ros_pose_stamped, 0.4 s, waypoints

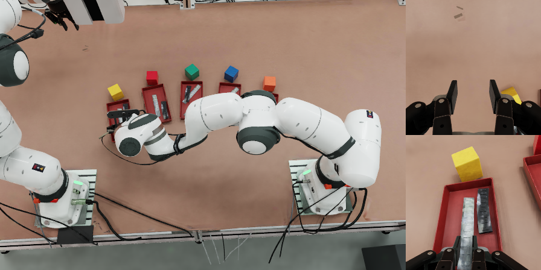R 276 307 28, 61 30 -74, 17 -96 -24, 19. L 631 482 252, 1 1 -100, -2 -100 -1, 45. Camera -308 -25 1214, 40 -2 -92, -5 -100 0
right_pose: {position: {x: 0.2756, y: 0.3071, z: 0.0284}, orientation: {x: -0.931, y: -0.042, z: -0.332, w: 0.144}}
right_gripper: {position: 0.0193}
left_pose: {position: {x: 0.6315, y: 0.4815, z: 0.2518}, orientation: {x: -1.000, y: 0.008, z: -0.004, w: 0.003}}
left_gripper: {position: 0.0446}

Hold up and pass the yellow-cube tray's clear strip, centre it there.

right_pose: {position: {x: 0.2760, y: 0.3073, z: 0.0257}, orientation: {x: -0.931, y: -0.039, z: -0.333, w: 0.142}}
right_gripper: {position: 0.0000}
left_pose: {position: {x: 0.6346, y: 0.4824, z: 0.2499}, orientation: {x: -1.000, y: 0.007, z: 0.000, w: -0.001}}
left_gripper: {position: 0.0450}
